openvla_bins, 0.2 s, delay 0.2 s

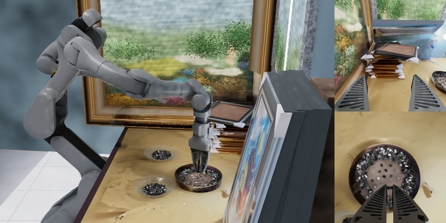R 149 266 1774, 0 94 34, 87 16 -46, 14. L -6 -75 2138, 92 39 3, -11 33 -94, 119. Camera 924, 0 -94 -34

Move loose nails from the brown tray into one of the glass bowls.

116 119 143 128 128 128 26 128 128 128 128 128 128 252
